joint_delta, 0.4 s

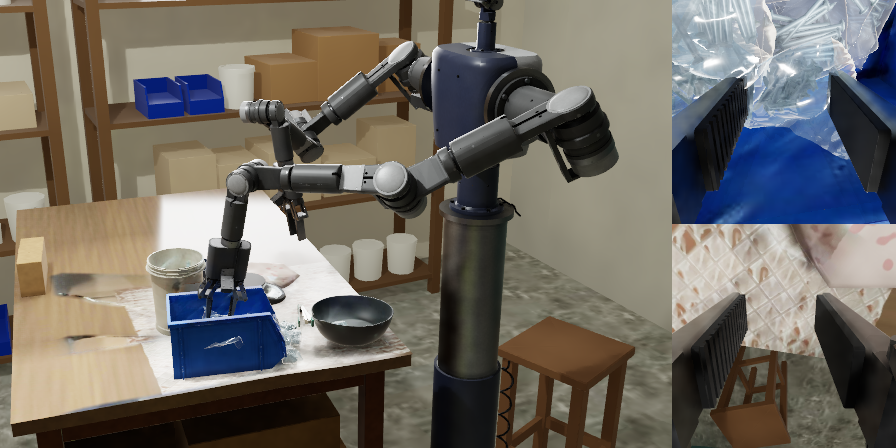R joints -42 74 53 -95 52 128 39, 403 -229 154, -15 -1 -99, 18 -98 -2, 38. L joints -149 -110 144 -30 -38 72 -124, 678 63 88, 14 -16 -98, 98 -12 16, 42. Camera 973 1687 908, -31 -89 -34, -94 33 0

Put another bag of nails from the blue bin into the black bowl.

R500500500500500500500502 L498495502521500488502495
